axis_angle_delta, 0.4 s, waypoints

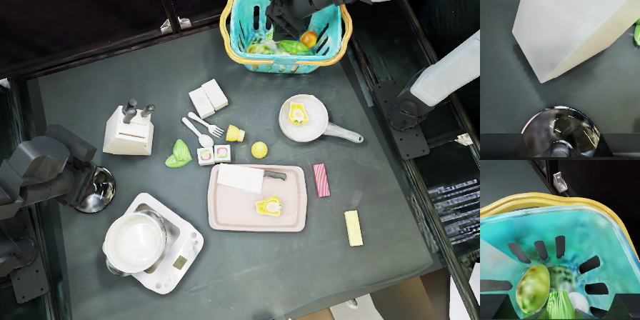R 288 -249 72, 36 54 -76, 84 -55 1, 33. L 90 293 30, 25 -32 -92, -78 -62 0, 22. Camera -116 -4 723, 21 -8 -97, -34 -94 0

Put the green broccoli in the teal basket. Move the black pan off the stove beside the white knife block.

right position: -0.9 -0.4 -1.1; rotation: -0.60 0.60 0.53 1.5; gripper: 2.3
left position: 0.0 0.0 0.0; rotation: 0.92 0.38 0.09 0.5; gripper: 1.1
